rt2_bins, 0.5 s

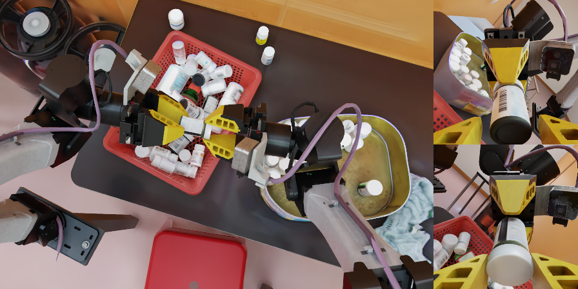R 295 78 190, -30 95 0, 69 21 70, 31. L 281 130 194, 24 -97 -6, -66 -21 73, 44. Camera 164 8 768, 19 8 -98, 44 -90 1

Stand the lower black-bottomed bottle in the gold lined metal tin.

0 135 88 130 107 129 120 189 133 147 124 159 125 129 134
